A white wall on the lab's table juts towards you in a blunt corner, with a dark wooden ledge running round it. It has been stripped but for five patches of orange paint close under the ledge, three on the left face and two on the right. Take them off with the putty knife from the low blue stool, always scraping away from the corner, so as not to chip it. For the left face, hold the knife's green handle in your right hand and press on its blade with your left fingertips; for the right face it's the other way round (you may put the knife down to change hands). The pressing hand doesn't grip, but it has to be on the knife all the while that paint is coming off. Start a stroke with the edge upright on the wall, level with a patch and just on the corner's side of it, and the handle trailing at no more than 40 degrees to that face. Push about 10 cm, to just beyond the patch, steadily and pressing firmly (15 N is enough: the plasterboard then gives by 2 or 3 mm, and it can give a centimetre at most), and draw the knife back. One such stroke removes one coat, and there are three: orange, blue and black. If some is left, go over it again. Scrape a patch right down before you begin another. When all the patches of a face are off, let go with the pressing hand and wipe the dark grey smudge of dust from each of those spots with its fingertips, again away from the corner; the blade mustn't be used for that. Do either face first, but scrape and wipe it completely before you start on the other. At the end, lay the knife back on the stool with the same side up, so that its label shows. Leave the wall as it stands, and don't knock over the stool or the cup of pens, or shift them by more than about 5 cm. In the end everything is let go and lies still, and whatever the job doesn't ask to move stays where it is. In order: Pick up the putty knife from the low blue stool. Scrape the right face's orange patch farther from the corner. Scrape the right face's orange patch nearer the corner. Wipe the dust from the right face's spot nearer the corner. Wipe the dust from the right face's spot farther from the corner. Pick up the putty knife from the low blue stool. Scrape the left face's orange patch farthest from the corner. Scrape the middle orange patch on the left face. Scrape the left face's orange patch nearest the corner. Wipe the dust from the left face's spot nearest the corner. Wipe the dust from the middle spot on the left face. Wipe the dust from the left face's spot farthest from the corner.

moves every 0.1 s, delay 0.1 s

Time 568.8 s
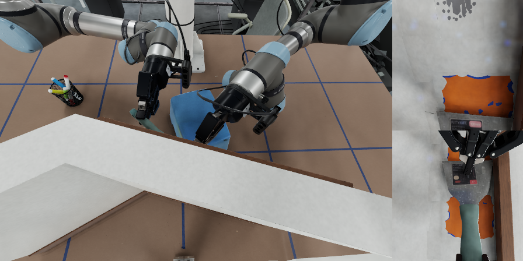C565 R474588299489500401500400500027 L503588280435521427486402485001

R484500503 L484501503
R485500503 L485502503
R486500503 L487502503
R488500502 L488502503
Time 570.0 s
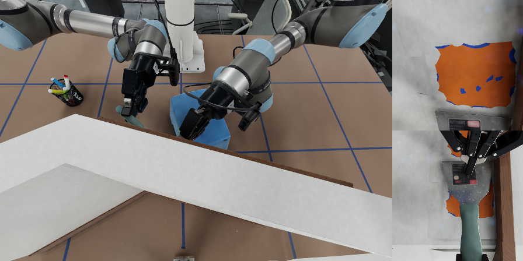C565 R466588301489500401500400500027 L494587282435521427486402485001

R495499501 L495502501
R495500501 L495502501
R496500500 L496502501
R498500499 L498502500
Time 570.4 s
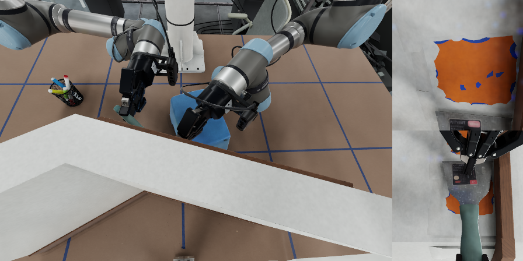C565 R464588301489500401500400500027 L493587282435521427486402485001

R499500498 L499502498
R500499498 L500502498
R500500497 L500501497
R500500496 L500501497
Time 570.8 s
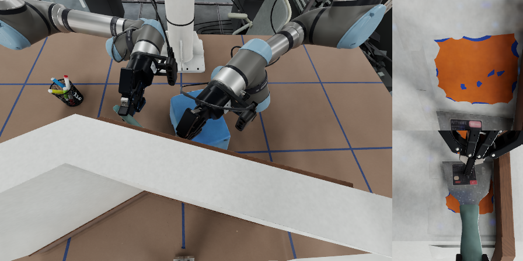C565 R464588301489500401500400500027 L493588282435521427486402484001

R500500496 L500500497
R500499495 L501499496
R501499495 L502499495
R501499495 L502499495
